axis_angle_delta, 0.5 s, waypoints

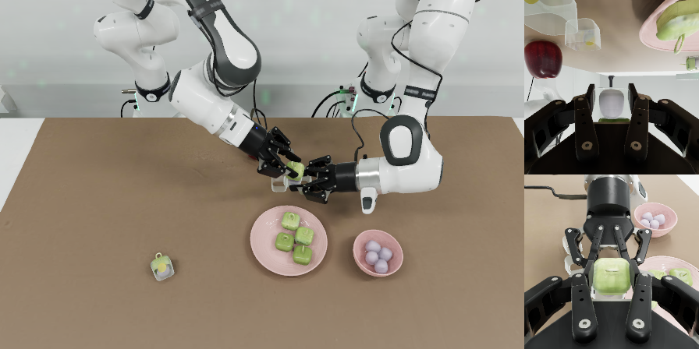R 496 47 166, 21 80 -57, 97 -25 1, 45. L 494 55 105, -22 -89 -40, 97 -24 0, 44. Camera 1042 -65 880, -59 3 -81, 3 100 2

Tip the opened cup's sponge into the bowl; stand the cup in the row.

right position: 5.8 -1.6 0.0; rotation: -0.42 -0.82 -0.38 4.1; gripper: 2.0
left position: 3.0 6.1 0.1; rotation: -0.67 -0.37 0.64 0.5; gripper: 2.0
